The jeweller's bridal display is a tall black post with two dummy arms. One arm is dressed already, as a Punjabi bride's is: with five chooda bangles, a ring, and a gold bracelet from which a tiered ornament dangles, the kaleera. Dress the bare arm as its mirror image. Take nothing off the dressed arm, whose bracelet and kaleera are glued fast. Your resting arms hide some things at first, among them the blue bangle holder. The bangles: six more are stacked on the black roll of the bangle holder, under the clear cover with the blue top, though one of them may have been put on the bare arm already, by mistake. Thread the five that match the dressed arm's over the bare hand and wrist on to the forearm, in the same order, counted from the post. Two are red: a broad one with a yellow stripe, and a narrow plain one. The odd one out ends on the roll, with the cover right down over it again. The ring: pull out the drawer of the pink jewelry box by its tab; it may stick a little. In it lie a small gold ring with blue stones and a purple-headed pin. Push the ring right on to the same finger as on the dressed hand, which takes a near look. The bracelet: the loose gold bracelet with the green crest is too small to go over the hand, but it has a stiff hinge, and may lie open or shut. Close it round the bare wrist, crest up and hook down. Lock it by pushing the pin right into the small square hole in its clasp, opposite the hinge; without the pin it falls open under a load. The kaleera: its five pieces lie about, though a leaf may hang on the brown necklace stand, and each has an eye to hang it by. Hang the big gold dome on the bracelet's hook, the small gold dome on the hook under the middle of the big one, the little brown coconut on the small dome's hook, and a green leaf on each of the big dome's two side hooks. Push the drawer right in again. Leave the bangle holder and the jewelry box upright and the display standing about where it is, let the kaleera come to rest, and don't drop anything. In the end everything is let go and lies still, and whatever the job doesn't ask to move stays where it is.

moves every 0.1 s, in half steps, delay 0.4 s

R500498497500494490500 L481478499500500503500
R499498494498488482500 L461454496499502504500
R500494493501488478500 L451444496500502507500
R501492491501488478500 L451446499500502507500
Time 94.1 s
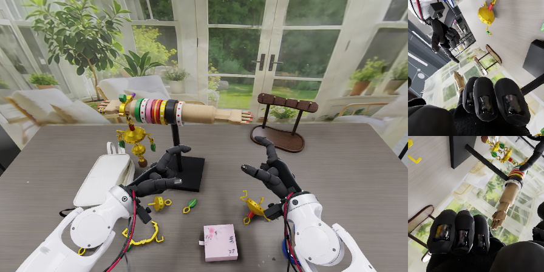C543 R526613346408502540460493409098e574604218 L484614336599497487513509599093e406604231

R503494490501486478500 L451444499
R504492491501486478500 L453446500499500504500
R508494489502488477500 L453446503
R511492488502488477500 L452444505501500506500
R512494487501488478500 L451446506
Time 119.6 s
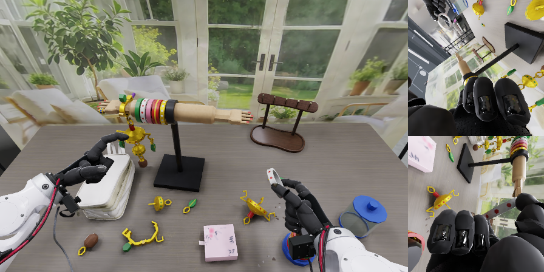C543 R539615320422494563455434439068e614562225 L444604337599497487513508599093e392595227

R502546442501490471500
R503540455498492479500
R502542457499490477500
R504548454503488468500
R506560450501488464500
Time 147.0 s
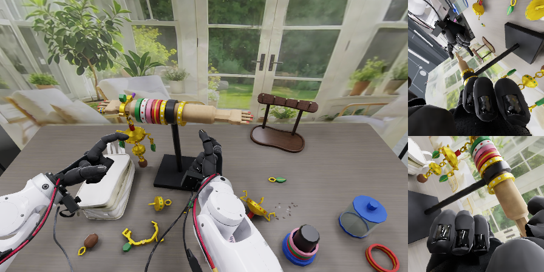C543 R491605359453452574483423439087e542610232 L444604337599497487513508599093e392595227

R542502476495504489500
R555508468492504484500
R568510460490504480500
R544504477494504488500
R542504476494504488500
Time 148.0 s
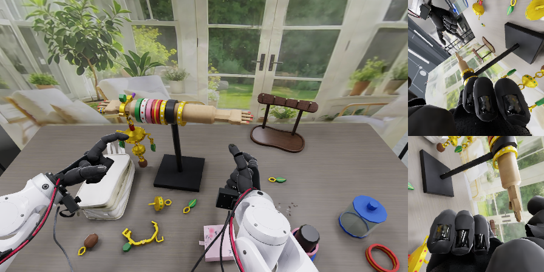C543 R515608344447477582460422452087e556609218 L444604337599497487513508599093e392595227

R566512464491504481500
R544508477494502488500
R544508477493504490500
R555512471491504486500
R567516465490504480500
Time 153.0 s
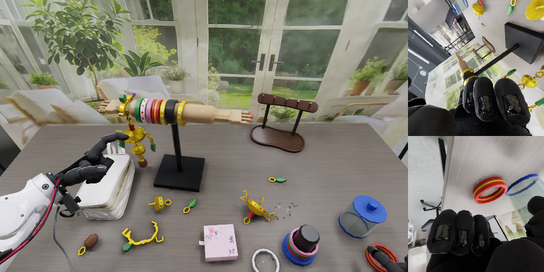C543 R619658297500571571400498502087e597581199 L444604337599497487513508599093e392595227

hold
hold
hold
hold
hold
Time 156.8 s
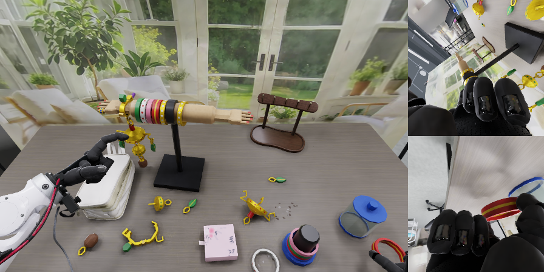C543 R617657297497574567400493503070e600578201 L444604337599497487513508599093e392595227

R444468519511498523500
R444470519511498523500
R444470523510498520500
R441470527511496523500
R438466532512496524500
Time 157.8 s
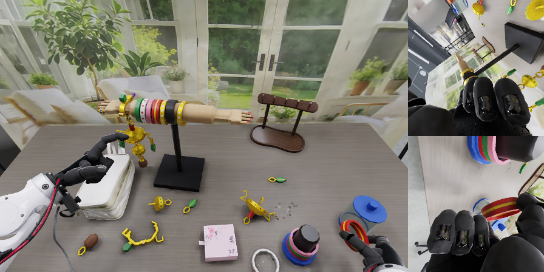C543 R588642304467553578412452496070e599574195 L444604337599497487513508599093e392595227

R446464545512494521500e501518526
R449462547512494518500
R449462547512494518500
R449462547513494519500
R452462549513494519500
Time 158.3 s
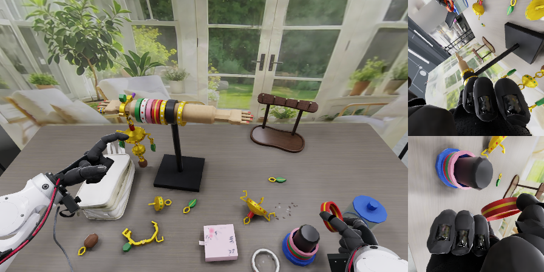C543 R574634313456538581423437487070e598579198 L444604337599497487513508599093e392595227

R454462550512494518500
R455462552512494518500
R457462553513494519500
R460462555513494519500
R461462553513492517500
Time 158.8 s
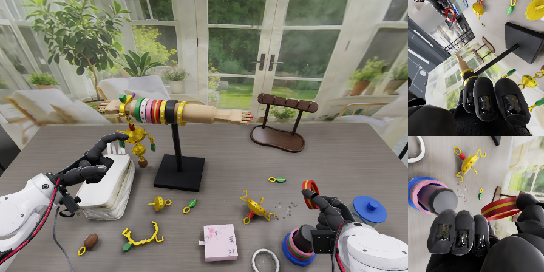C543 R562625324446522581435427477070e596585204 L444604337599497487513508599093e392595227

R456452564516490522500
R448446576518488526500
R450442582522488528500
R452442584523488526500
R462452573520488524500
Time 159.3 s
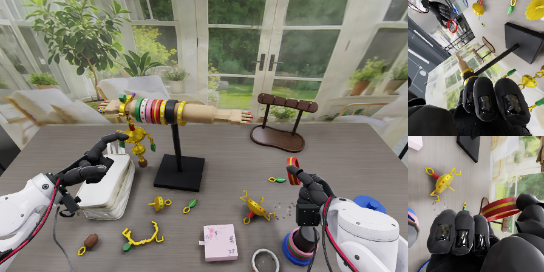C543 R550615339438502578452420463070e592592215 L444604337599497487513508599093e392595227

R471462558516490519500
R482474546512492514500
R487482532510494510500
R490486527509494509500
R490488525509494509500
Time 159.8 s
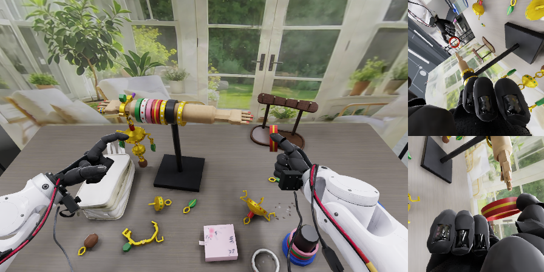C543 R539602356432475569474420445070e588597228 L444604337599497487513508599093e392595227

R492490521507496507500
R493492517505498506500
R494494515505496506500
R494494515505496504500
R497494515505498504500
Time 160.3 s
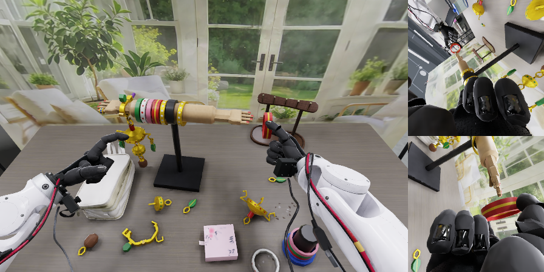C543 R536599363431464563484423438070e586598234 L444604337599497487513508599093e392595227

R493492513505498506500
R496496509
R498498506
hold
hold
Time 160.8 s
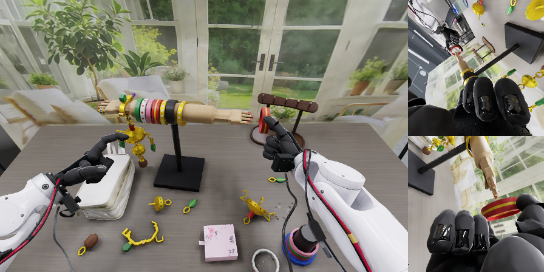C543 R534597366431458559490425434070e585598237 L444604337599497487513508599093e392595227

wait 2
R476498502
R454498506500504503500
R433496508
R424494507
R423494508
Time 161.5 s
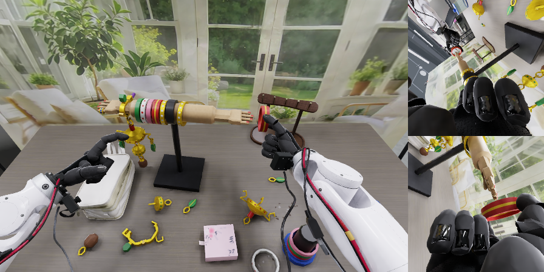C543 R534597367432457559490425434069e583599238 L444604337599497487513508599093e392595227

R423498511
R423500511
R424498509
R424498509
R425498512
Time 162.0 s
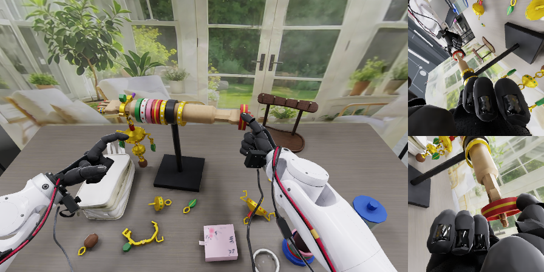C543 R516597369433456560489425434069e573603243 L444604337599497487513508599093e392595227

R425498512
R424498509
R454496506500498500522
R482498502500498500522
R502500501500500500512
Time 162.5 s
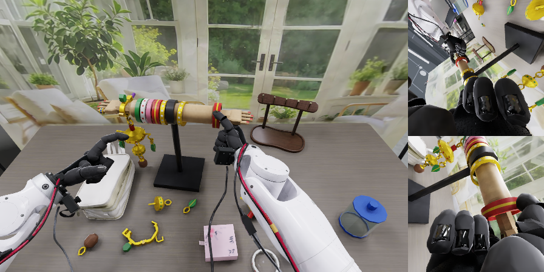C543 R498597372433457560489425434069e563604249 L444604337599497487513508599093e392595227

hold
hold
hold
hold
R519510487
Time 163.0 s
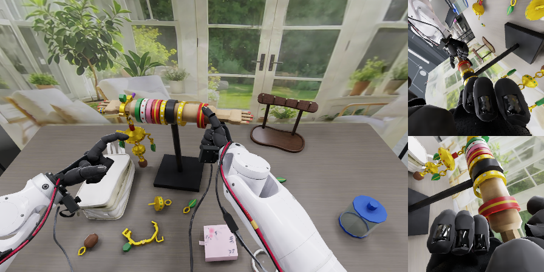C543 R492597373433456560490425434086e558605252 L444604337599497487513508599093e392595227

R532518476
R533526472
R518516481
R515512486
R515510486
R516512485
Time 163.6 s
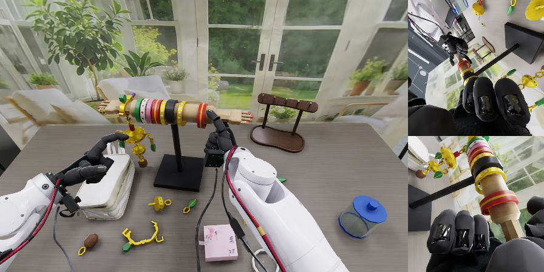C543 R496599369433456560490426434086e561605248 L444604337599497487513508599093e392595227

R512510487
R513508489
R513508489
R513508489
R510508490
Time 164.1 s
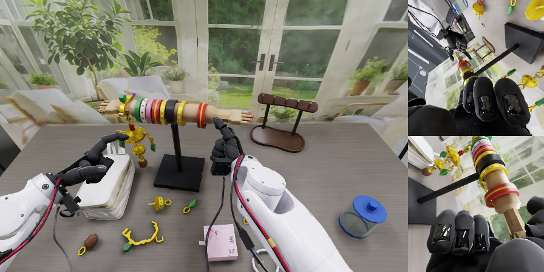C543 R499601366433456560490425434086e565606244 L444604337599497487513508599093e392595227

R505506494
R502504497
hold
hold
hold
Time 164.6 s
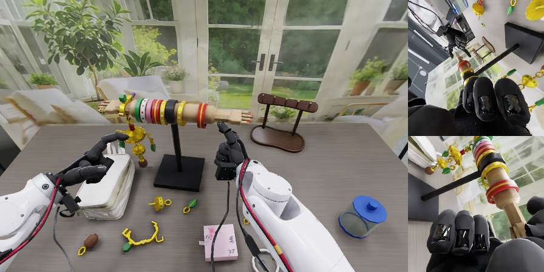C543 R502603364433456560490425434086e567606241 L444604337599497487513508599093e392595227

hold
R514508473497504493500
R531518451493508485500
R536526437490510483500
R522516459494506491500
R522514459494504491500
R534516450493506485500
R538520437492508484500
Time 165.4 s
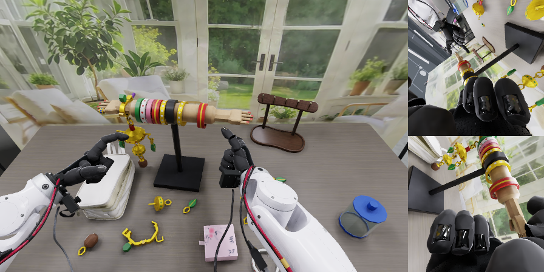C543 R506605358433462564483424437086e570605236 L444604337599497487513508599093e392595227

R523514458494506491500
R523514458495504489500
R533516447493506485500
R540522438490508483500
R525514459495506489500
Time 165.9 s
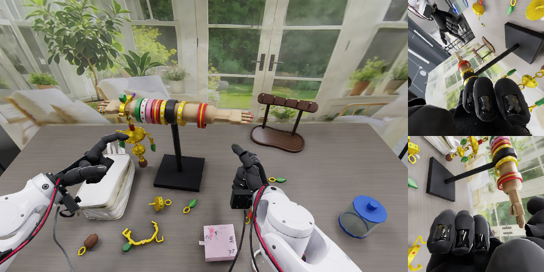C543 R513609346433473569472423443086e576604225 L444604337599497487513508599093e392595227

R525512459495504489500
R533514447493506485500
R540520438493508483500
R524514460495504489500
R525514459494504488500
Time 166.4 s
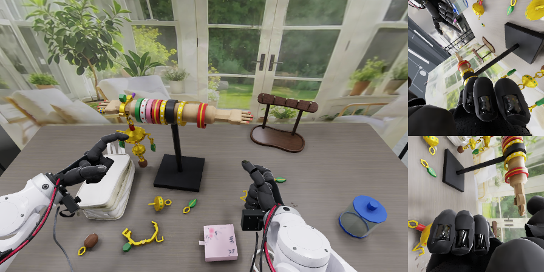C543 R521613334435484574460424449086e582600215 L444604337599497487513508599093e392595227

R535514451493506485500
R540522438492508484500
R525516459494506488500
R525516459494504488500
R535516451495506484500
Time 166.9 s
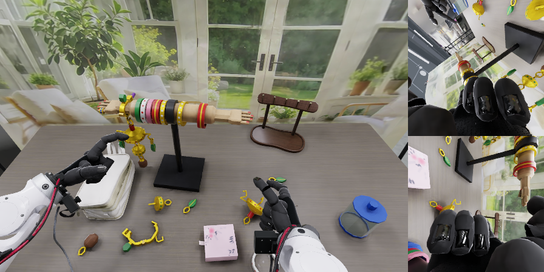C543 R529616322438496578448427455086e587594206 L444604337599497487513508599093e392595227

R543524440492506480500
R525516462494504488500
R527518463495504486500e504476474
R537520455494506481500
R545530441491508479500
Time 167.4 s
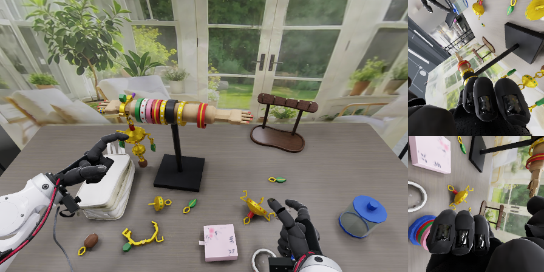C543 R538620310443508582436433462086e591586197 L444604337599497487513508599093e392595227

R527518463495504486500
R527522466493504485500
R539526459494508478500
R545534451492508474500
R543542454490506473500
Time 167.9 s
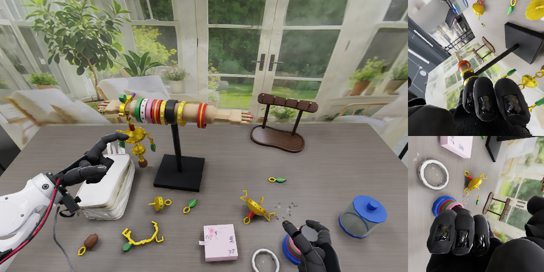C543 R546625300449519584426441468086e594578191 L444604337599497487513508599093e392595227

R545548458489506470500
R534538470492506477500
R532544479493506473500e467520481
R538552485493506465500e454534479
R534562497491508464500
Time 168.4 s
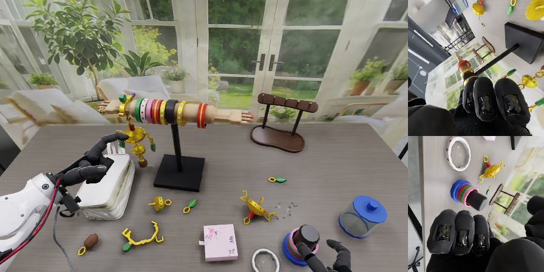C543 R556631292459532585414455475086e594575188 L444604337599497487513508599093e392595227

R523556512493508468500
R513540517496504478500
R504530518499502484500e459536502
R502524518498502486500e456532500
R503524517498504489500
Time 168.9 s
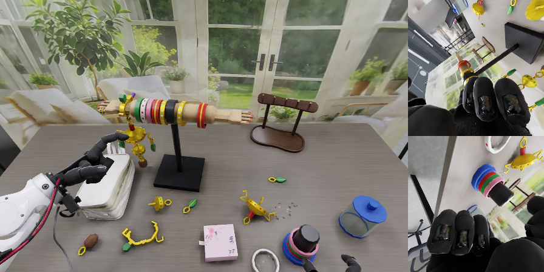C543 R565644289476548584403482483086e586581186 L444604337599497487513508599093e392595227

R503516517500502490500
R499514514499500492500
R499512512499500492500
R499512512500500493500e471516499
R499512512500500493500e468516497
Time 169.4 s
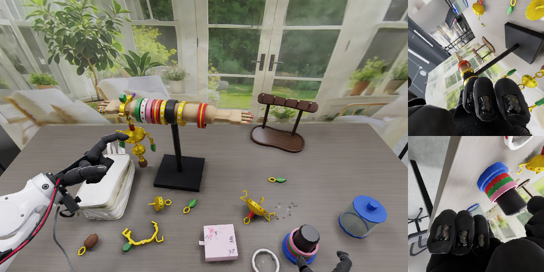C543 R566650293483552584401494484086e578589188 L444604337599497487513508599093e392595227

R503512507499502494500
R502506504
hold
hold
hold
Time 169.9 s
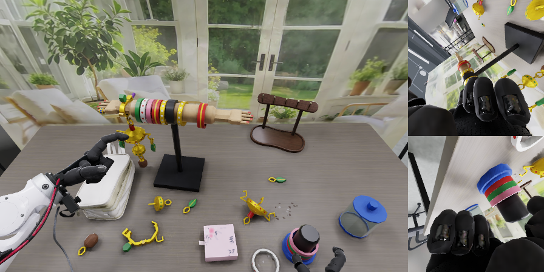C543 R566653295486553583401499484086e574593189 L444604337599497487513508599093e392595227

R497508518
R494516528
R494516533
R496508519
R497506515
R497508515
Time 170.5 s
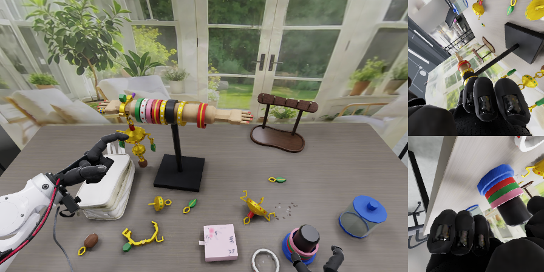C543 R566654297487554583401500484086e573594190 L444604337599497487513508599093e392595227

R495508516e484512508
R497508515e483510507
R498508513
R499506514
R498506513
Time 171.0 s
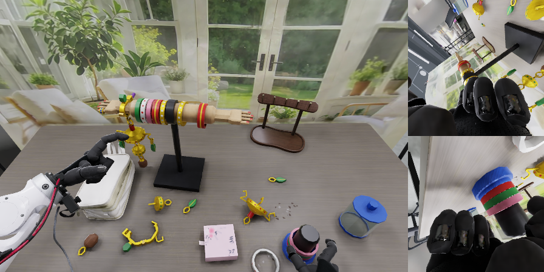C543 R565657302487554583401500484086e571598194 L444604337599497487513508599093e392595227

R498504506499500502495
R498502503499500502495
R499500502500500500492
R500500500500500500492
R500500500500500500492
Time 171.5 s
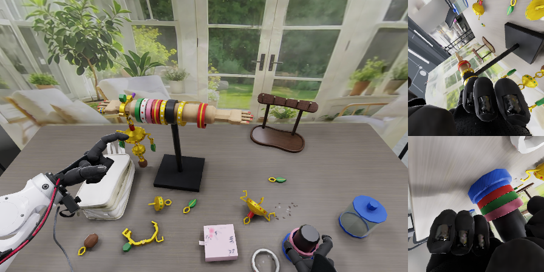C543 R565658305487554583401500484086e569599196 L444604337599497487513508599093e392595227

R500500500500500500492
R500500500500500500492
R500500500500500500492
R500500500500500500495
R500502500500500500495
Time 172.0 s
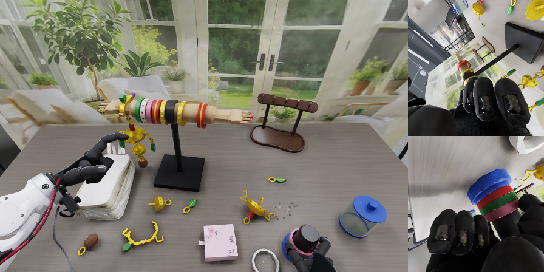C543 R565658305487554583401500484069e569600196 L444604337599497487513508599093e392595227

R500502500500500500506
R500500500
hold
hold
R498466499
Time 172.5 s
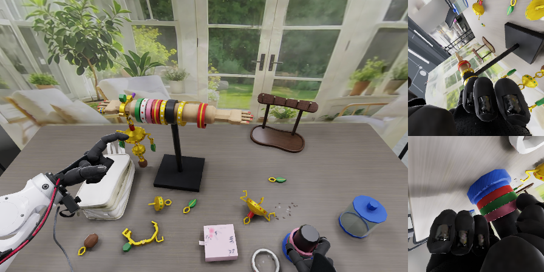C543 R565658305487554583401500484069e570599196 L444604337599497487513508599093e392595227

R498430499
R499408502
R499408502
R492426514507498515500
R487444528512494528500
R486452537515492533500
R485452541515492533500
R484452545514492532500
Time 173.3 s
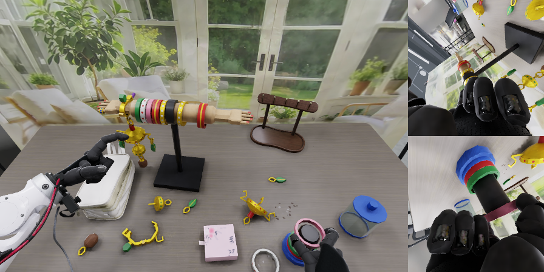C543 R564642306486554583401498484069e573596193 L444604337599497487513508599093e392595227

R483450552515492533500
R481450558517494532500
R481450560517494532500
R479450564515494533500
R480450565515494533500
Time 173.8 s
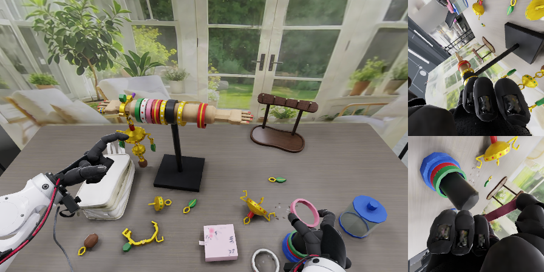C543 R558631316464535586409468475069e576596195 L444604337599497487513508599093e392595227

R479448566515494533500
R479452566515494533500
R478452568515494533500
R479454566515494533500
R479452566515494533500
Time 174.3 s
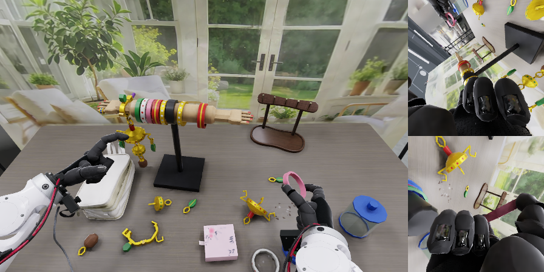C543 R551620331451512586424446465069e574600202 L444604337599497487513508599093e392595227

R480454565515494533500
R480454565515494533500
R480456562515494533500
R478458558515494533500
R476460557514494535500
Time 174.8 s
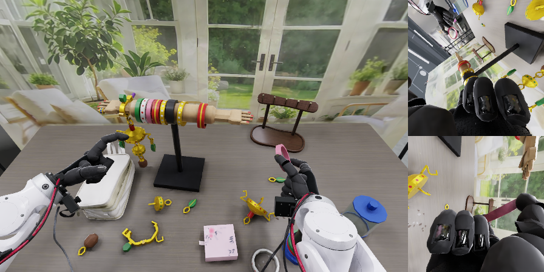C543 R545610347446486583446431453069e570605214 L444604337599497487513508599093e392595227

R478466548512494531500
R483472537510496524500
R487480528509498519500
R492486519506498512500
R492490514505498511500
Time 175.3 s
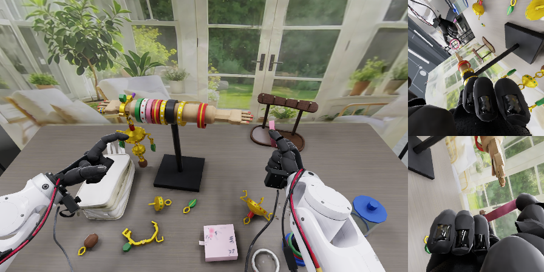C543 R539602359448463577469425442069e564608224 L444604337599497487513508599093e392595227

R491488513505498514500
R491490513503498512500
R493492513505498511500
R495490511506500509500
R493492510504500508500
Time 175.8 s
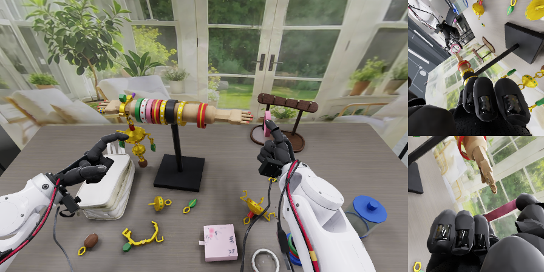C543 R535598365452450572483424437069e560609229 L444604337599497487513508599093e392595227

R493492510504498508500
R495494506
R500496503
hold
hold
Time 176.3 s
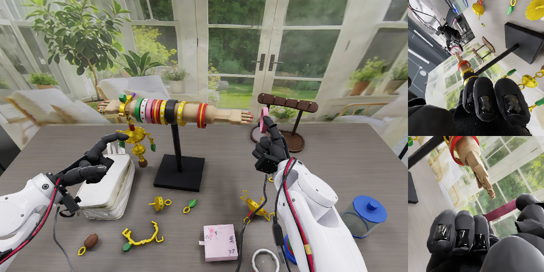C543 R533596367455445570489425434069e558609231 L444604337599497487513508599093e392595227

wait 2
R478498499500498500500
R457498498500496500500
R434498502
R428498507
R421500510
R423500511
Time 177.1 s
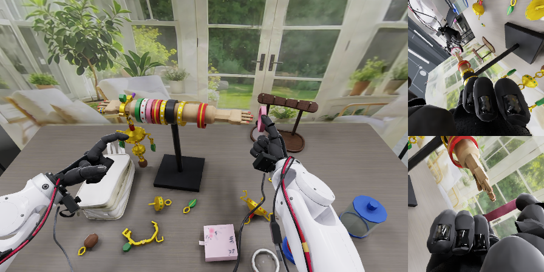C543 R529596367455444569491425434069e555609233 L444604337599497487513508599093e392595227

R423500511
R423500511
R421502510
R421502510
R421500510
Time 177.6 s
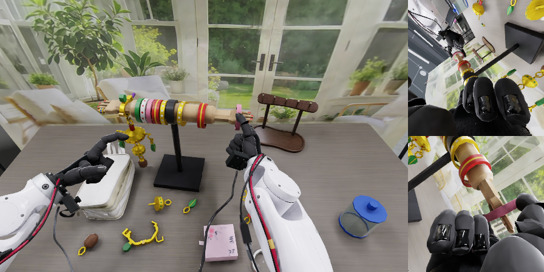C543 R513596370454444569491426434069e548610236 L444604337599497487513508599093e392595227

R423500508
R424500509
R423502511
R451500506500498500523
R479500502498498499523
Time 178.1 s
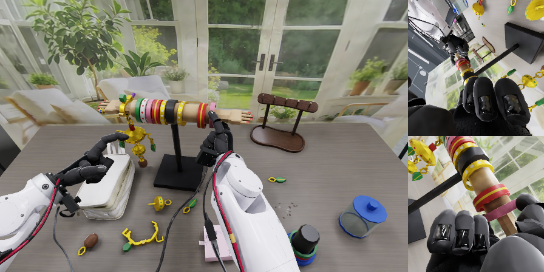C543 R493596372455444569491426434069e538608241 L444604337599497487513508599093e392595227

R498502499498500499513
hold
hold
hold
hold
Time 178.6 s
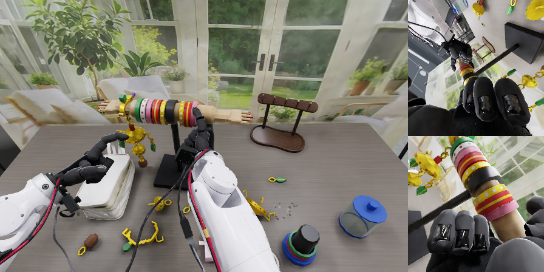C543 R484596374454444569492425434086e533607245 L444604337599497487513508599093e392595227

R510514483
R519524470
R523532468
R514520481
R512514484
R512510484
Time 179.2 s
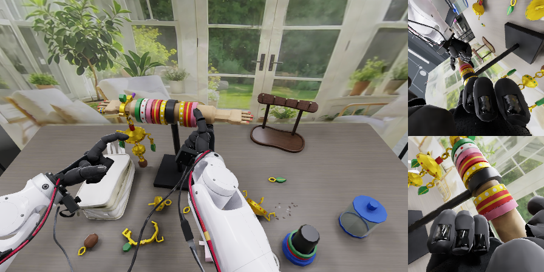C543 R485597372454444569492425434087e533607243 L444604337599497487513508599093e392595227

R512516484
R509512487
R508510489
R510508490
R510510490
